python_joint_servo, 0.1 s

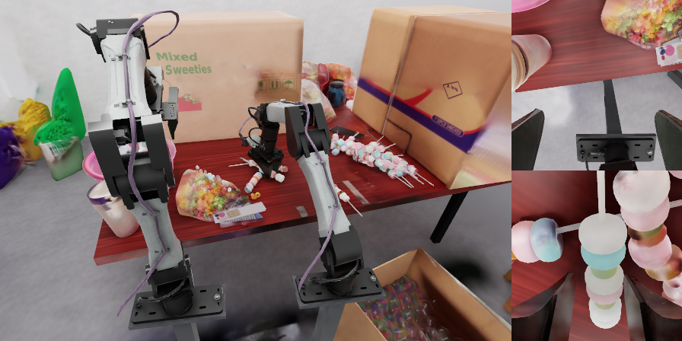R joints 11 141 122 -64 -5 -32, 469 -102 20, 11 11 -99, 69 -73 -1, 38. L joints 11 85 110 -88 5 11, 272 232 309, 47 0 -89, -2 -100 -1, 87. Camera -377 59 637, 81 -10 -58, -12 -99 0
right.servo_j([0.191, 2.460, 2.137, -1.124, -0.090, -0.560])
right.gripper.move(0.038)
left.servo_j([0.188, 1.486, 1.928, -1.534, 0.090, 0.185])
left.gripper.move(0.087)

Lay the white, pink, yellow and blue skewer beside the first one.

right.servo_j([0.187, 2.456, 2.105, -1.089, -0.084, -0.557])
right.gripper.move(0.040)
